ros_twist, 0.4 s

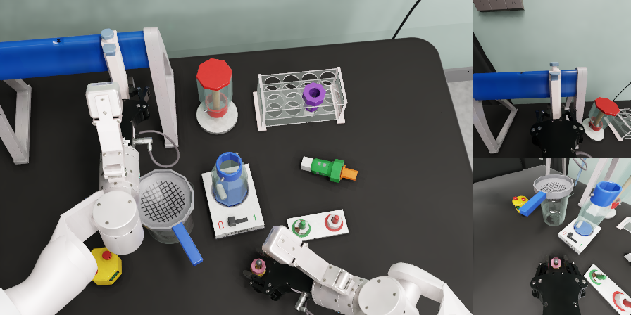R 392 -81 39, 45 64 -62, 81 -58 0, 38. L 675 117 185, 98 0 -20, 0 -100 -1, 26. Camera 179 -19 1007, 39 -4 -92, -11 -99 0

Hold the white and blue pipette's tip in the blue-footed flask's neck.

right_twist: {linear: {x: 0.000, y: 0.000, z: 0.001}, angular: {x: 0.00, y: 0.00, z: 0.00}}
right_gripper: {position: 0.038}
left_twist: {linear: {x: -0.006, y: 0.000, z: 0.026}, angular: {x: 0.00, y: 0.12, z: 0.00}}
left_gripper: {position: 0.012}
